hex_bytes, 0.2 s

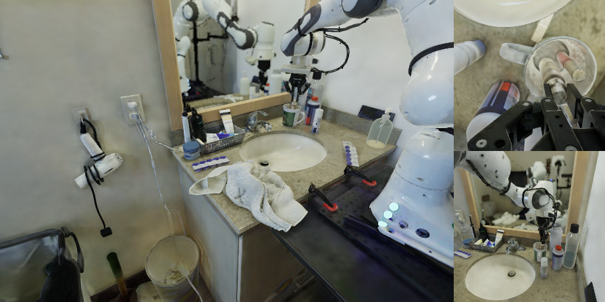R 355 352 1127, 2 100 -2, -85 3 53, 21. Camera 498, 0 51 86, 100 0 0

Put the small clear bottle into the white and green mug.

808803819800800800FFF
